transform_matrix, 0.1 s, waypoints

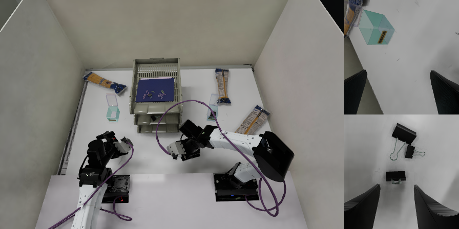R 141 -81 50, -6 43 -90, 94 32 9, 45. L 208 293 89, 86 -22 -46, -51 -42 -75, 85. Camera -169 -6 968, 50 0 -86, -2 -100 -1
right matrix: -0.331 0.942 -0.059 0.141 0.841 0.323 0.434 -0.081 0.428 0.094 -0.899 0.050; gripper: 0.045
left matrix: 0.032 -0.511 0.859 0.208 -0.882 -0.418 -0.216 0.293 0.469 -0.751 -0.464 0.089; gripper: 0.085

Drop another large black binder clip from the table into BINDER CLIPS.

right matrix: -0.320 0.944 -0.084 0.141 0.858 0.326 0.398 -0.077 0.403 0.056 -0.914 0.043
left matrix: 0.031 -0.511 0.859 0.208 -0.882 -0.418 -0.217 0.293 0.470 -0.751 -0.463 0.089
